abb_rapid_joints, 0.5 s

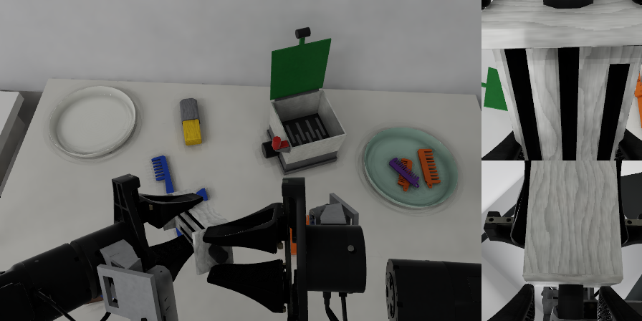R joints 36 75 -59 87 49 32, 189 57 340, 0 99 -16, -66 -12 -74, 39. L joints -33 54 -41 -52 22 112, 244 101 280, 61 -67 -43, -66 -13 -74, 45. Camera 89 31 688, 50 4 -86, 7 -100 0
T_ROB_R: MoveAbsJ [35.6,74.5,-58.7,87.4,49.3,32.0], vmax, fine, tool0;
T_ROB_R: g_MoveTo 39.1;
T_ROB_L: MoveAbsJ [-33.2,54.3,-41.2,-51.7,21.6,111.5], vmax, fine, tool0;
T_ROB_L: g_MoveTo 45.0;

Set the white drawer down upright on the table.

T_ROB_R: MoveAbsJ [26.8,70.3,-56.3,84.9,58.1,33.9], vmax, fine, tool0;
T_ROB_R: g_MoveTo 40.4;
T_ROB_L: MoveAbsJ [-33.2,54.3,-41.2,-51.7,21.7,111.5], vmax, fine, tool0;
T_ROB_L: g_MoveTo 0.0;
